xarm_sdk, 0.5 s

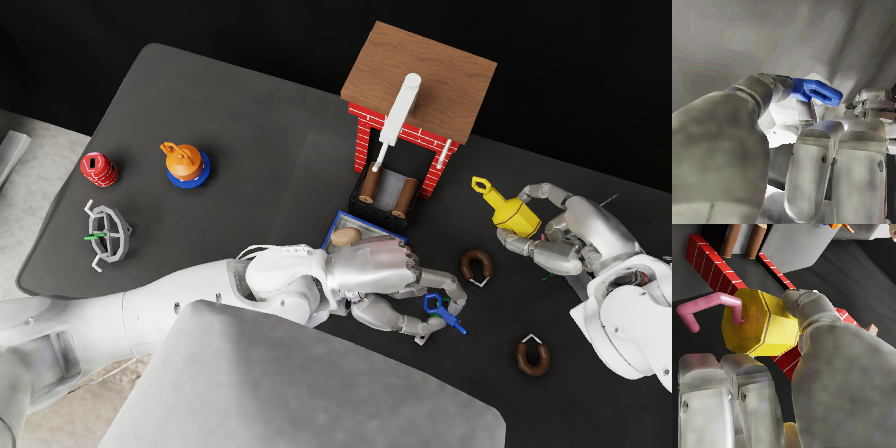R 470 -189 254, 11 65 -75, -93 33 14, 44, tips -50 -72 198, -49 -125 198, -22 -77 96, -3 -81 91, 17 -87 82. L 313 -129 263, -25 -91 -33, 86 -37 35, 9, tips -37 94 189, -37 110 190, -17 82 97, 2 84 90, 22 86 82. Camera 197 -12 875, 30 9 -95, 28 -96 0
right.set_servo_cartesian([470.4, -188.8, 254.4, 169.2, 40.4, -116.3])
right.set_gripper_position(394)
right.move_thumb(-49.9, -71.9, 197.8)
right.move_index(-48.8, -125.4, 197.7)
right.move_middle(-22.4, -77.5, 96.0)
right.move_ring(-3.2, -81.5, 91.0)
right.move_little(16.6, -86.7, 82.2)
left.set_servo_cartesian([312.8, -128.6, 262.7, 133.7, 61.2, 24.4])
left.set_gripper_position(78)
left.move_thumb(-36.8, 93.5, 188.7)
left.move_index(-37.2, 109.8, 189.8)
left.move_middle(-16.6, 81.8, 97.2)
left.move_ring(1.8, 83.6, 90.2)
left.move_little(22.1, 85.8, 82.1)

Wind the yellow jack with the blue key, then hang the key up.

right.set_servo_cartesian([517.3, -229.0, 252.6, 183.6, 40.1, -97.8])
right.set_gripper_position(0)
right.move_thumb(-49.9, -71.7, 197.9)
right.move_index(-48.8, -125.5, 197.7)
right.move_middle(-22.4, -77.6, 95.9)
right.move_little(16.5, -86.8, 82.1)
left.set_servo_cartesian([264.1, -186.8, 253.4, 153.8, 33.1, 11.5])
left.set_gripper_position(0)
left.move_thumb(-36.7, 93.5, 188.8)
left.move_index(-37.2, 109.7, 189.7)
